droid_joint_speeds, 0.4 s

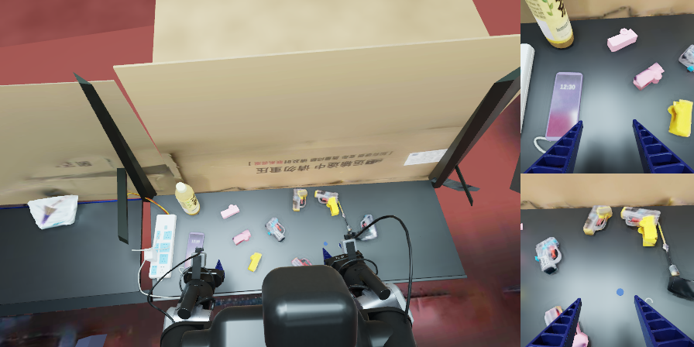R joints 32 -30 9 -141 -23 47 -81, 276 -205 110, 71 26 -66, 21 -97 -15, 61. L joints 38 15 -8 -147 12 54 88, 256 216 113, 70 -12 -71, -11 -99 6, 58. Camera 66 51 1367, 37 -2 -93, -6 -100 0

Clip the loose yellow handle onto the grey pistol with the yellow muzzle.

[-0.99, -0.20, 0.02, 0.53, -0.57, 0.68, 0.21, 0.48, -0.83, 0.18, 0.10, 0.07, 0.20, 1.18, -0.46, 0.53]
